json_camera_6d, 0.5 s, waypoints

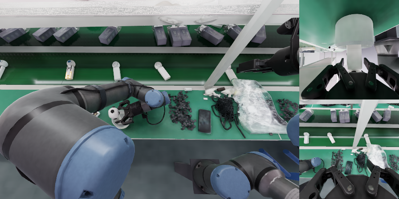R 368 -107 440, 2 -5 100, 100 -1 -2, 88. L -197 98 693, -92 35 18, 25 87 -43, 70. Camera 765, -1 -44 -90
{"right": {"position": [0.368, -0.107, 0.440], "rotation": [-0.008, -0.999, -0.050, 1.000, -0.007, -0.020], "gripper": 0.088}, "left": {"position": [-0.197, 0.098, 0.693], "rotation": [0.305, 0.355, 0.884, 0.248, 0.866, -0.433], "gripper": 0.070}}

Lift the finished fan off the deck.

{"right": {"position": [0.368, -0.107, 0.440], "rotation": [-0.008, -0.999, -0.050, 1.000, -0.007, -0.020], "gripper": 0.088}, "left": {"position": [-0.182, 0.087, 0.682], "rotation": [0.309, 0.354, 0.883, 0.250, 0.866, -0.434], "gripper": 0.075}}
